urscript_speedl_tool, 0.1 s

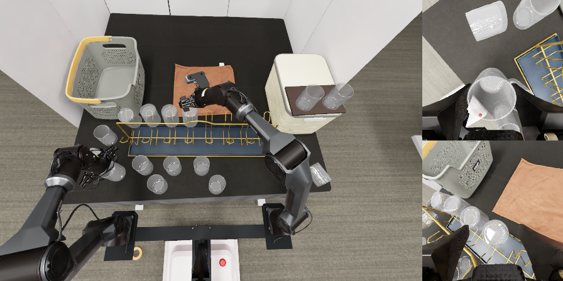R -51 630 446, -50 77 39, 81 26 53, 88. L -358 706 186, -8 99 12, 52 -7 85, 65. Camera 850, 4 92 40, 100 -4 0

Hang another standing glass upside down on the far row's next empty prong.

speedl(in_tool([-0.003, 0.016, -0.059, 0.14, -0.01, 0.38]), a=5) # right
rq_move(4) # right
speedl(in_tool([-0.033, 0.078, -0.084, -0.23, -0.21, -0.12]), a=5) # left
rq_move(117) # left
